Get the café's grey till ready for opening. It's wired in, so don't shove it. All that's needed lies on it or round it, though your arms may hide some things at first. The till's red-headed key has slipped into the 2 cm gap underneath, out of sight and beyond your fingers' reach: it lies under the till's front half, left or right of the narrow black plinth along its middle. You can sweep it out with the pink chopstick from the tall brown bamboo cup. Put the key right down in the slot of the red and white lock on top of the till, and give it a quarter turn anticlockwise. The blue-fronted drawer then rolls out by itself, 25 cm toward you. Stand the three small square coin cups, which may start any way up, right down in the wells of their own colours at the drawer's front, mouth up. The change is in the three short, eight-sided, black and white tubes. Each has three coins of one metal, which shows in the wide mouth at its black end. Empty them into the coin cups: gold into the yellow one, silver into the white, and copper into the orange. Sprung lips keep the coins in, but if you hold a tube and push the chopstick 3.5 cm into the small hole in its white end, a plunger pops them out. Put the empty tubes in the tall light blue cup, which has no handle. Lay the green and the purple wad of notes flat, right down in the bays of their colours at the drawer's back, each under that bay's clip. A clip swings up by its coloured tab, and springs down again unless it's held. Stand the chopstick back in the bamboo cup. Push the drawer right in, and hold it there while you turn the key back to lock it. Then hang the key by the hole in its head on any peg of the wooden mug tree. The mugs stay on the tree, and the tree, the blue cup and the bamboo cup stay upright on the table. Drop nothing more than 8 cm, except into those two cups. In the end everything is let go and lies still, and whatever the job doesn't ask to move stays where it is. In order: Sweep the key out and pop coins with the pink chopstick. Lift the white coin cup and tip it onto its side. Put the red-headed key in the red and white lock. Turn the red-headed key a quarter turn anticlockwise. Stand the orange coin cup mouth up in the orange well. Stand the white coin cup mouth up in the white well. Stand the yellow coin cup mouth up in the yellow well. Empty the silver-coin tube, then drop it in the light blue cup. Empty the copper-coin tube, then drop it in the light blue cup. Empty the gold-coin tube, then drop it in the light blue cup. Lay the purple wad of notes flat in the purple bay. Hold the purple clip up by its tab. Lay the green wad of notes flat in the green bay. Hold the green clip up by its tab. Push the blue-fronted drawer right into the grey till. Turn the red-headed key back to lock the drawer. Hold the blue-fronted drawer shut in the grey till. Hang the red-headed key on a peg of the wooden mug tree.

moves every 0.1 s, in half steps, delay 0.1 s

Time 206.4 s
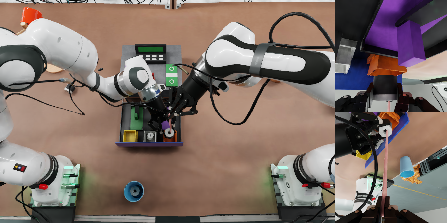C569 R499683314443567453562498422007e621589276 L501739313542554427588498548040e403613329

R490538502
R490542502 L502496500
R492544502 L502494500
R492548502 L502492500
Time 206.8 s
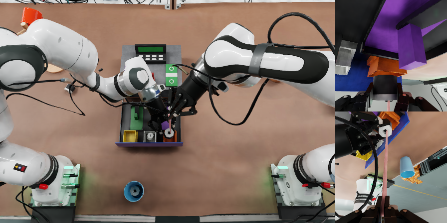C569 R499684314443567453562498421007e621589277 L501739313542554427587498548040e403613329

R494548500 L502494500
R494542500 L500494502
R494540500 L498496502
R494540500
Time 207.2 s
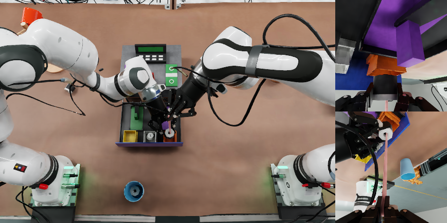C569 R499688314443567453562497421007e620589279 L502739312542553427588497548040e403613329

R494538500
R494540500
R494540500
R494538500
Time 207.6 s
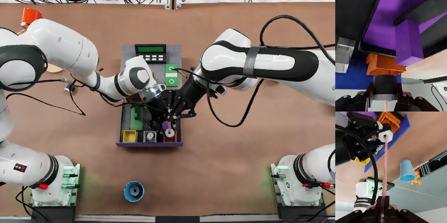C569 R499690314443567453562497421007e620589281 L502738312542553426588497548040e403613329

R494534500
R492528500
R492524500 L496500502
R494522500
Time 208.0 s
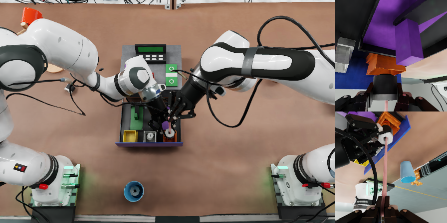C569 R499692314443567453562497421007e620589282 L502738312542553426588497548040e403613329

R494520500
R494520500
R494518500
R496512500
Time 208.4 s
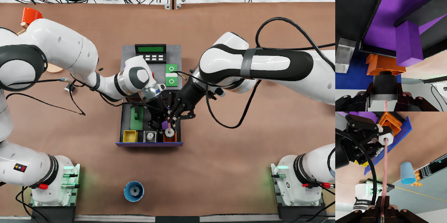C569 R498693314443568453562499422007e619589283 L501739313542553426588498548040e403613329

R496508502
R498506502 L502496496
R500500500500500500493 L504496494
L504496496
L504496496
L502496496
R512474510 L502496496
R522446518 L502496496
R526440522
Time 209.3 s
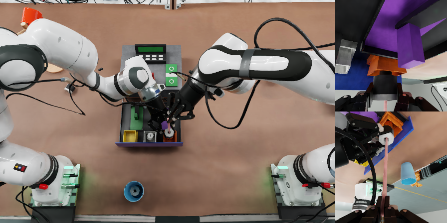C569 R498693314443568453563500422007e619589283 L501738313542553426588498548040e403613329

R528416522
R524398520 L496506504
R522392516 L494508502
R542394508 L494510502
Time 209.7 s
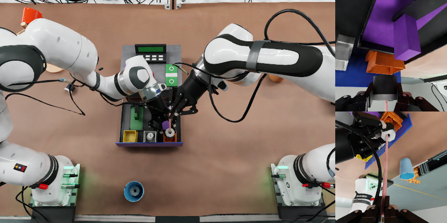C569 R500685316442566451564500423007e621589279 L502737312542553426588497548040e402612328

R562402500504504498493 L494510502
R574414494 L496510502
R588428486502504498493 L494486492498504502490
R598440480500504498493 L494462484498512502490
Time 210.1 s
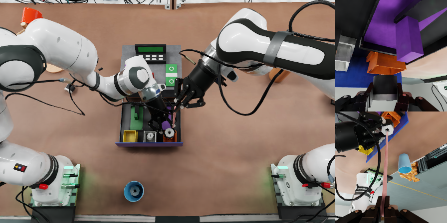C569 R505673317442566452565502424007e624588270 L501737312542553426588497548040e402612328

R600448476500504500493 L492444478500516500490
R576460478 L484438462504524502490
R550470480 L474440446506532502490
R526478482 L468448436508536504490
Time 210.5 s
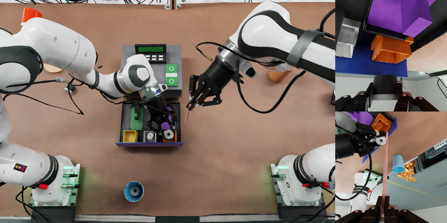C569 R516668316442566452564501424007e627589260 L500731308537550422591498542040e402610326

R516482482 L458462426508536504490
R512482484 L450474422508534504490
R510480486 L444480418508534504490
R508480488 L456488442508524502490
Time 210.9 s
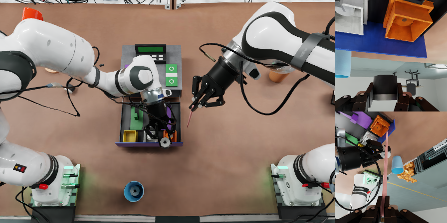C569 R518668315443567452564501424007e628590257 L496724297524550416596499526040e402606321

R506484492 L454490444510524502490
R504490494 L450492440510526500490
R502498496 L442492428508530500490
L456494446510524498490
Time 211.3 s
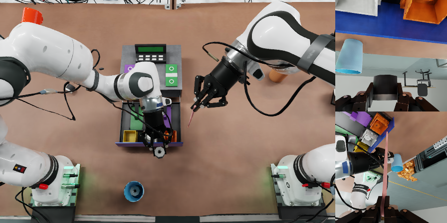C569 R519665314441566453564502423007e629590254 L490722287514550414599501517039e402603316

L454498444510526496490
R496502502 L448498442510528496490
R496500504 L440500432508532496490
R496500504 L454500450508526496490
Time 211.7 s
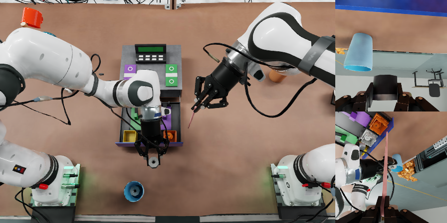C569 R520665314441566453564502423007e629591253 L484721277505550413600501507039e402601312

R496500504 L452504448510528496490
R496500504 L446506446510530494490
R496500502 L438506434508534494490
R496500502 L452506452508526494490
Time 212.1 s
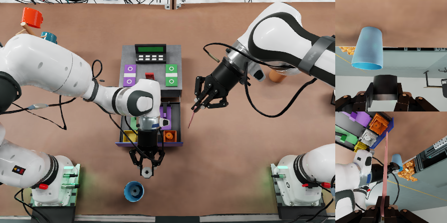C569 R520665314441566453564502423007e629591253 L478722267496549413600501496039e402599309

R496500502 L452510456508528496490
R496500502 L454514464510530494490
R496500502 L456514464508530494490
R496500502 L460514466508528494490
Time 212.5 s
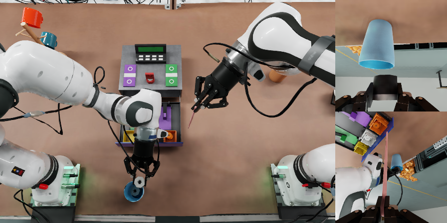C569 R520666314441566453564502423007e629591253 L471723259486550414599502485039e403598306

R496498502 L468512472506526494490
R496498502 L474516482506522494490
R496498502 L482518490506518492490
L486522494504516492490
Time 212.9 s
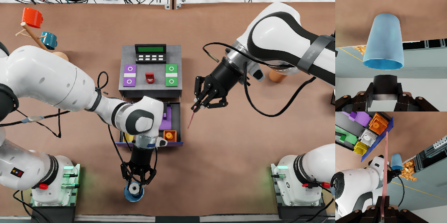C569 R519666314441566453564502423007e629590254 L466724254478550416597503476039e405598305

L490524496504516492490
L494526496504514492490
L498528494504514492490
L498530494502512492490
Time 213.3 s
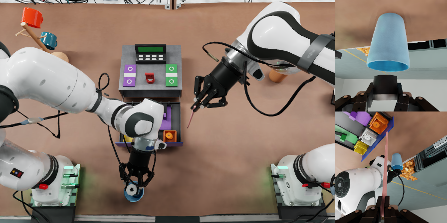C569 R519665314441565453564502423007e629590254 L464725253475551418596503472039e405598305

L502526494502512492490
L504522498500510494490
L506520500500508494490
L508518502500508494490
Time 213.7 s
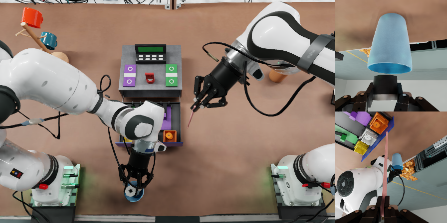C569 R519665314441565453564502423007e629590254 L462727252473551419595503470039e406599305

L510518502502506492490
L510516502502506492490
L510512500500506494490
L508508500
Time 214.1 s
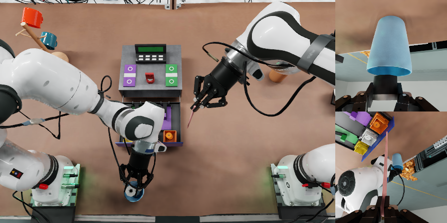C569 R519665314441565453564502423007e629590254 L462728252473553420595501469039e406599306

L508504502
L508500502
L504500502
hold
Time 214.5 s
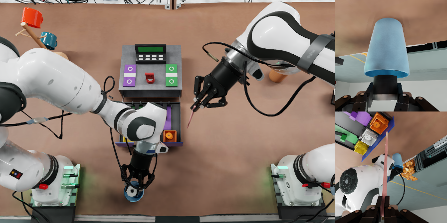C569 R519665314441565453564502423007e629590254 L464729252472552420594500467039e408600307

hold
hold
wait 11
L498498500502500500516
L498498500502500500516
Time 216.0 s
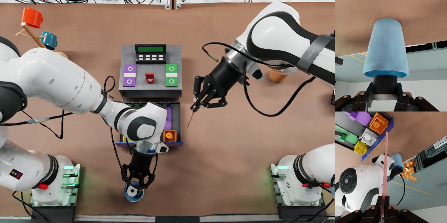C569 R519665314441566453564502423007e629590254 L464729252472552419594500467039e408601307

L498498500502500500516
L498498500502500500511
hold
hold
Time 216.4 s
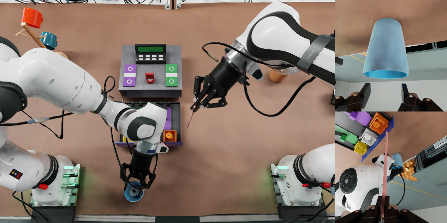C569 R519665314441566453564502423007e629590254 L464729252472552420594500467055e408600307

hold
hold
hold
hold
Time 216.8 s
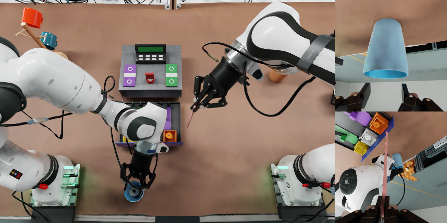C569 R519665314441566453564502423007e629590254 L464729252472553420594500467055e408600307

hold
L500476522502500500500
L502454544506500498500
L502460574510500496500
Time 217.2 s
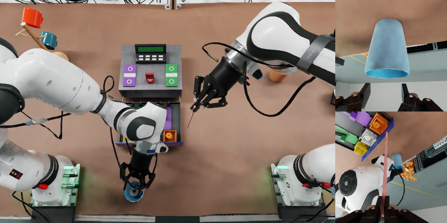C569 R519665314441566453564502423007e629590254 L463728253472554420594500466055e407599305

L504474596514498494500
L502490608516500492500
L502498588510500494500
L502502586508502494500
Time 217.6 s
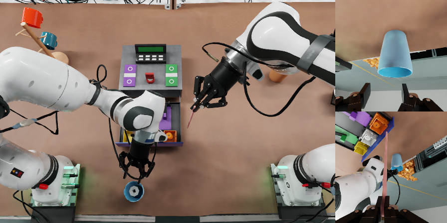C569 R519665314441566453564502423007e629590254 L463725265473561426594501467055e402595301

L502506590508502494500
L502508600510502492500
L502506584506502492500
L500506586508502492500
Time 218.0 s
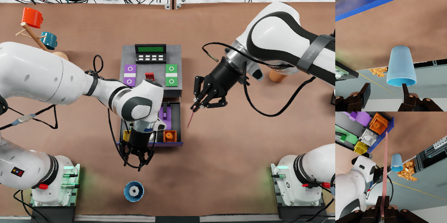C569 R519665314441566453564502423007e629590254 L463726277475567430594501467055e400595301

L496508590510502492500
L494510600512502492500
L496510586510502492500
L494512590512502490500
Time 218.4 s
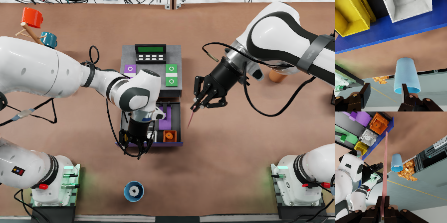C569 R519666314441566453564502423007e629590254 L462727289476572435594501466055e399595301

L490516594514502490500
L486518602516502490500
L488514586512502492500
L484514586512502490500
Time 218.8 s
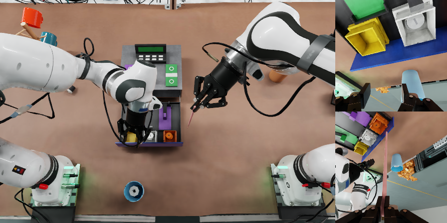C569 R519666314441566453564502423007e629590254 L460729301478577441594501466055e397594301

L482516590514504490500
L476520600516504490500
L478518582512502492500
L472518582514502490500
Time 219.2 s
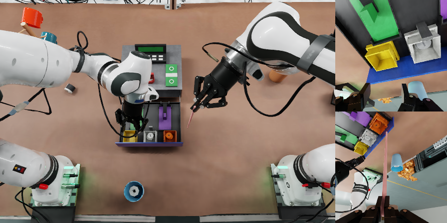C569 R519666314441566453564502423007e629590254 L457730313480583447594500465055e395593301

L466520586516502490500
L458522594518504490500
L460520576514504492500
L454522574516502492500
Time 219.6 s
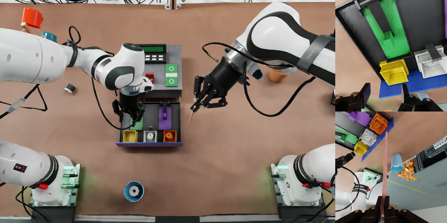C569 R519666314441566453564502423007e629590254 L454731325484588455594499465055e393593301

L450524576518504492500
L442526584520504492500
L448520568516504492500
L444520568516502492500
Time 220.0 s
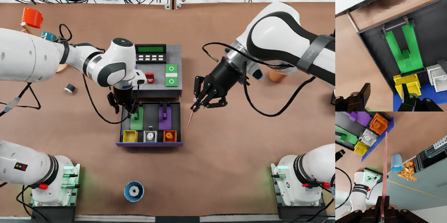C569 R519666314441566453564502423007e629590254 L448733336487592463593499464055e391592300

L438522570516504492500
L430524576520504492500
L438522560516504494500
L434522558516504494500
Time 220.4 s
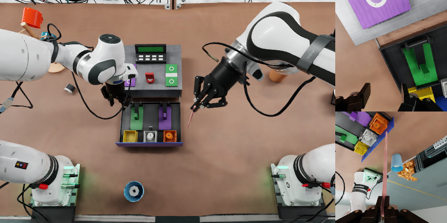C569 R519666314441566453564502423007e629590254 L441735346490595472593498463055e389591298

L428522558518504494500
L420522564520504492500
L430520552516504494500
L424520548516504494500
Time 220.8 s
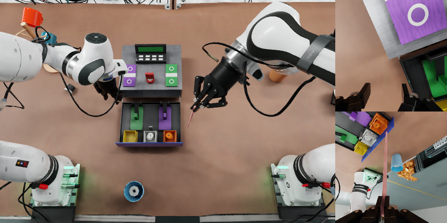C569 R519666314441566453564502423007e629590254 L432737354494598481593498462055e387590296

L420520548516504494500
L412522552518504494500
L424518540516502494500
L420518538516502494500
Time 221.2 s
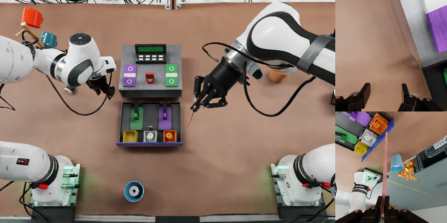C569 R519666314441566453564502423007e629590254 L422739362498599490592498462055e384589295

L416518536516504494500
L406520538518504494500
L418518530514504496500
L414518526514502496500
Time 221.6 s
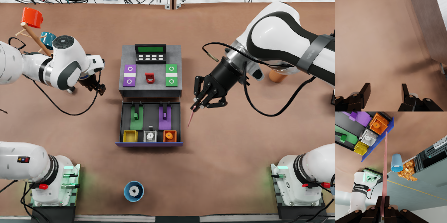C569 R519666314441566453564502423007e629590254 L411741368502600499592498461055e382589294

L412518524516502496500
L404520526518502494500
L418518518512502496500
L416518514512502494500
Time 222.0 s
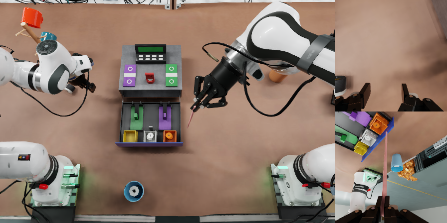C569 R519666314441566453564502423007e629590254 L400742372504600508591500459055e380589295

L416518516512500494500
L410520516514500492500
L418522512510500494500
L424524508510500496500
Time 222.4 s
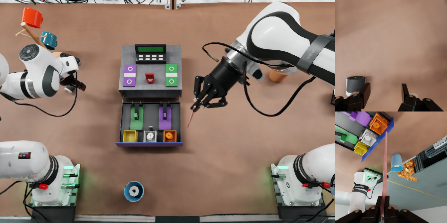C569 R519666314441566453564502423007e629590254 L388743375508598516591500459055e378589295

L434526508508500496500
L444528506506500498500
L454530506502500498500
L462532508502498498500
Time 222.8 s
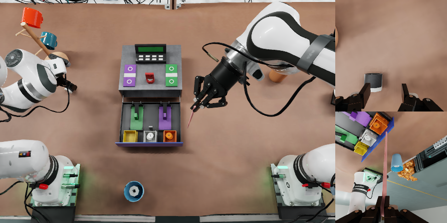C569 R519666314441566453564502423007e629590254 L379742376510597522591501458055e377589295

L468534510
L474534512
L478534512498498496500
L478534512
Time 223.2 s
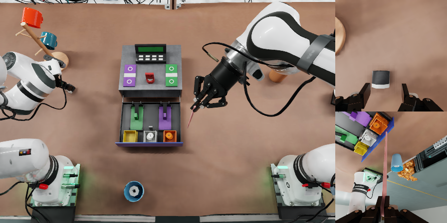C569 R519666314441566453564502423007e629590254 L374742376510596525591502458055e377589296

L478534512500498496500
L482534510
L488534510
L494532508
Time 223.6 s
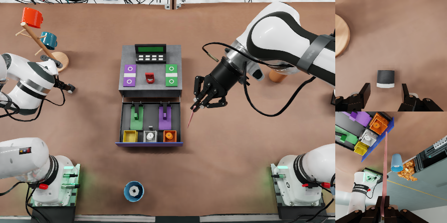C569 R519666314441566453564502423007e629590254 L372743377511596527591502458055e377589297

L496532508
L496532506
L496532506
L496532504
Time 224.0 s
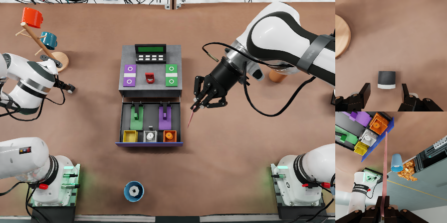C569 R519666314441566453564502423007e629590254 L371743378511596527591502458055e376590298

L498528500
L500522496
L500514494
L502504496
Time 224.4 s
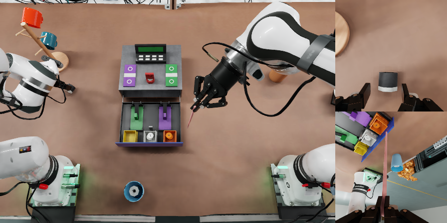C569 R519666314441566453564502423007e629590254 L371747378511596525591500459055e375591303

L502496496
L500492498
L500492498
L500492498
L500492498
L500492498
L500492498
L500492496
L500492496
L500494496
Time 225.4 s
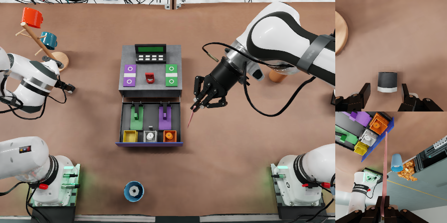C569 R519666314441566453564502423007e629590254 L371747379511596525591500459055e375592304

L500496494
L502500492
L502500492
L502502496
